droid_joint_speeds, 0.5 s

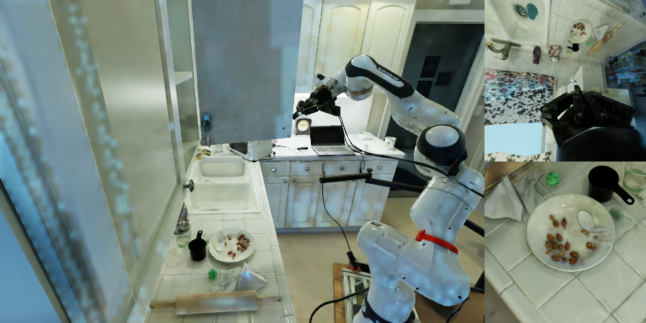R joints 49 -48 -81 -76 8 88 -73, 358 -445 560, 69 49 -54, -59 81 -1, 0. Camera 286 568 792, 27 -87 -41, -96 -29 0

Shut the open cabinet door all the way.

[0.30, -0.07, -0.05, 0.17, 0.03, -0.14, -0.03, 1.00]
